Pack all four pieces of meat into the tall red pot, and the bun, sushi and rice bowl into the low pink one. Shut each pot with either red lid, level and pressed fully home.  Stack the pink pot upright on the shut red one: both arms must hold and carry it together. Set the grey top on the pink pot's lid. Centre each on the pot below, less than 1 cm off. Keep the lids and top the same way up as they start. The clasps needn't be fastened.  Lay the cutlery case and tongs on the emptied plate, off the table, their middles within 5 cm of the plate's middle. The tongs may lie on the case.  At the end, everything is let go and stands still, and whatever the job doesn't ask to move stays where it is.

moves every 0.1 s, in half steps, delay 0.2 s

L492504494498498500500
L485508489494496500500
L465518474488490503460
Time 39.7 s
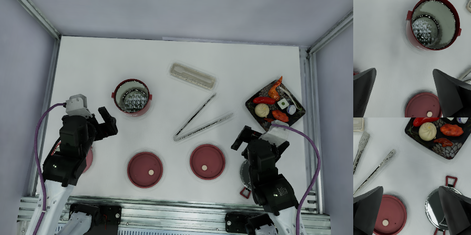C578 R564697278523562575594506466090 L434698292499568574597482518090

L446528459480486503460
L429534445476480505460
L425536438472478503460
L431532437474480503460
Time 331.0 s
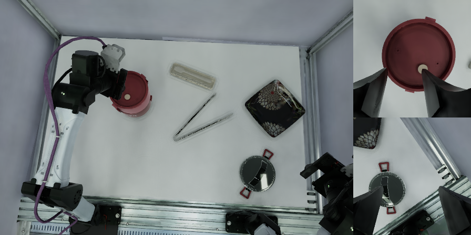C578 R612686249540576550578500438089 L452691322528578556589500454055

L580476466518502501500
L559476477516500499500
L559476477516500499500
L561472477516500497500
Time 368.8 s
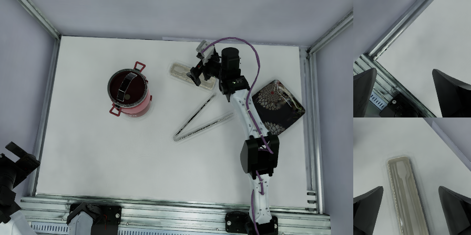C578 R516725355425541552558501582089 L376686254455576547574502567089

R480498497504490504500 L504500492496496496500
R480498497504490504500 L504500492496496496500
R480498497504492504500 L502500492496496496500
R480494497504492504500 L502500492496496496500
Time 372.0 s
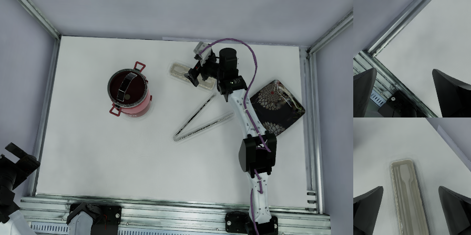C578 R513726355422538549554500584089 L376686253456577546573501569089

R496560492
R498556492
R498548492
R498548492
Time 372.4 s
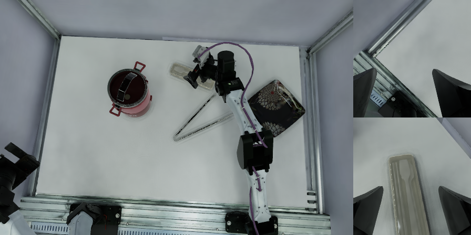C578 R512734355421538547552500586089 L376686253456577546573501569089

R500548490
R499550488
R501546488
R501544488
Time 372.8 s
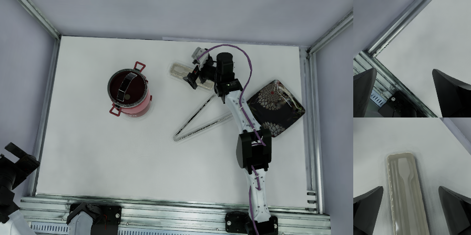C578 R512737356420538548551499586089 L376686253456577546573501569089

R501544488
R501544488494500498500
R501544488494500498500
R501540488494500498500
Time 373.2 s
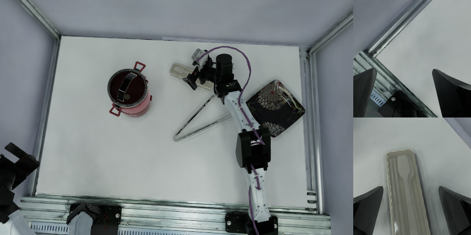C578 R512740356420537548551499586089 L376686253456577546573501569089

R501534488492500498500
R501530488492500498500
R501528488492500498500
R501526488494500498500
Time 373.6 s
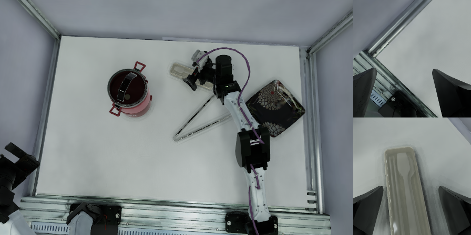C578 R512742356420537548551499586089 L376686253456577546573501569089

R501524488494500500500
R501524488494500500500
R502520490494500500500
R502516492
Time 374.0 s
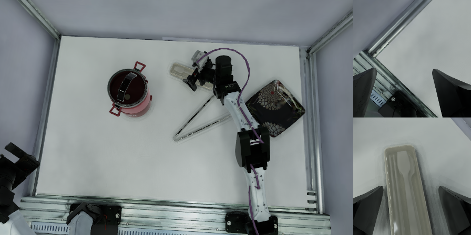C578 R512743355420538547551499586089 L376686253456577546573501569089

R502516492
R502516492
R502516492
R502516492
R502514494
R502508496
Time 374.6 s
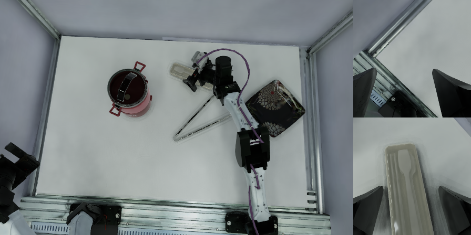C578 R512744355420538547551500586089 L376686253456577546573501569089

hold
hold
hold
hold
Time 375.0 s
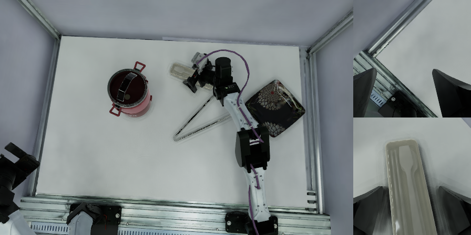C578 R512745354420539546551501586089 L376686253456577546573501569089

R500500500498500500460
R500498500498500500460
R500500500498500500460
R502500500498502498460
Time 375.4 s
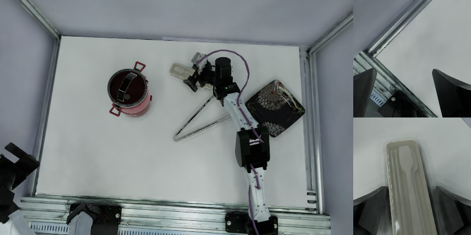C578 R512745354420538546550501586067 L376686253456577546573501569089

R502498500498502498460
R502500500498502498460
hold
hold
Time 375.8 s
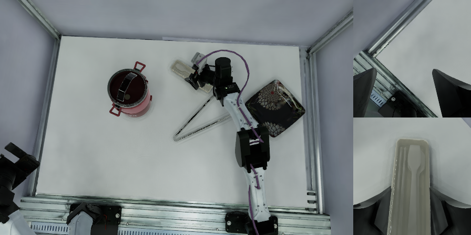C578 R512745354420538546550501586055 L376686253456577546573501569089

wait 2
R502494500
R502488502
R502472502
R502456500
R506432500
R508408500500504500490
R524388495500510500490
R540370492504516500490
R564364491510524502490
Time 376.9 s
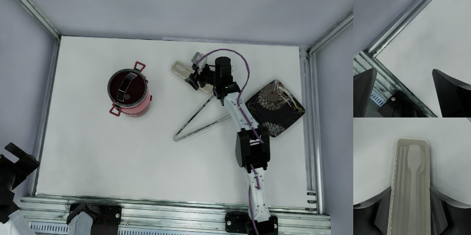C578 R512745353420541545550504586055 L376686253456577546573501569089

R580364490514530501490
R582378502516530501490
R593392509520536501490
R595404509522538501490
